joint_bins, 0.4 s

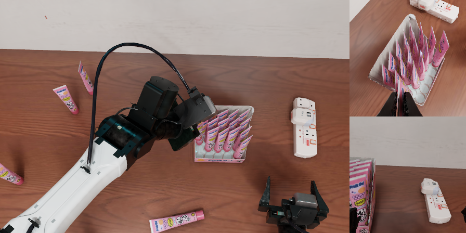R joints 4 1 1 -4 10 -7, 242 -267 196, 99 -12 -6, -11 -98 15, 96. L joints -33 96 85 -32 18 24, 375 -41 250, 41 -62 -66, -87 -48 -10, 5. Camera 75 -4 878, 44 2 -90, 4 -100 0

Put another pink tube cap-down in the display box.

128 128 128 128 128 128 255 128 128 128 128 128 128 0
